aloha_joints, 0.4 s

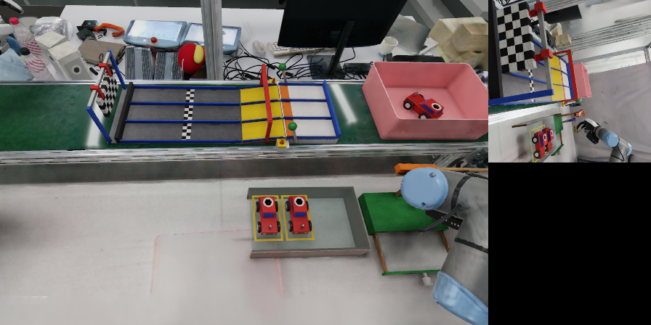R joints 42 -86 128 -141 72 -206, 388 -660 164, -9 -7 -99, 25 -97 5, 33, tips -20 114 195, -19 162 196, -17 126 121, -38 126 106, -58 118 91. L joints -73 -110 -99 8 89 16, 772 412 476, 5 -99 15, 100 5 0, 55, tips 6 101 198, 2 170 198, 8 123 121, 30 123 107, 51 116 93. Camera 183 -26 823, 52 -8 -85, -7 -100 5
[-1.278, -1.914, -1.732, 0.145, 1.557, 0.280, 0.57, 0.006, 0.101, 0.198, 0.002, 0.170, 0.198, 0.008, 0.123, 0.121, 0.030, 0.123, 0.107, 0.051, 0.116, 0.093, 0.736, -1.508, 2.234, -2.454, 1.254, -3.587, 0.34, -0.020, 0.114, 0.195, -0.019, 0.162, 0.196, -0.017, 0.126, 0.121, -0.038, 0.126, 0.106, -0.058, 0.118, 0.091]

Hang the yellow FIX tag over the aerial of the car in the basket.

[-1.278, -1.914, -1.732, 0.145, 1.557, 0.280, 0.61, 0.006, 0.101, 0.198, 0.002, 0.169, 0.198, 0.008, 0.123, 0.121, 0.030, 0.123, 0.107, 0.051, 0.116, 0.093, 0.845, -1.558, 2.374, -2.216, 1.045, -3.979, 0.00, -0.020, 0.114, 0.195, -0.019, 0.162, 0.196, -0.017, 0.126, 0.121, -0.038, 0.126, 0.106, -0.058, 0.118, 0.091]
